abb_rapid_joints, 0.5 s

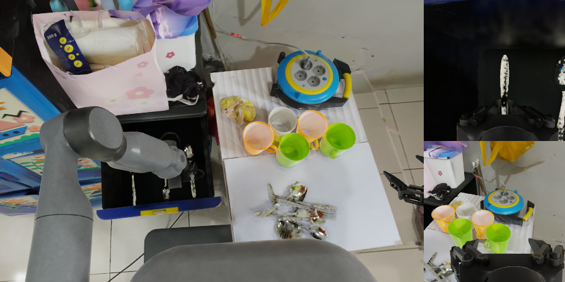R joints 41 -54 -65 123 55 -33 -50, 296 -465 246, 76 27 -59, 35 -94 2, 89. L joints 156 88 -51 -77 2 -1 9, 424 36 -204, 7 -21 -98, -6 98 -21, 11. Camera 102 -17 976, 36 -2 -93, -6 -100 0
T_ROB_R: MoveAbsJ [41.3,-54.3,-64.5,123.2,55.0,-33.3,-50.3], vmax, fine, tool0;
T_ROB_R: g_MoveTo 89.4;
T_ROB_L: MoveAbsJ [156.4,88.3,-50.8,-77.3,2.5,-1.3,8.9], vmax, fine, tool0;
T_ROB_L: g_MoveTo 10.8;

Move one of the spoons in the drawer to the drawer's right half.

T_ROB_L: MoveAbsJ [160.5,85.8,-55.6,-73.9,9.3,-2.9,11.4], vmax, fine, tool0;
T_ROB_L: g_MoveTo 0.0;
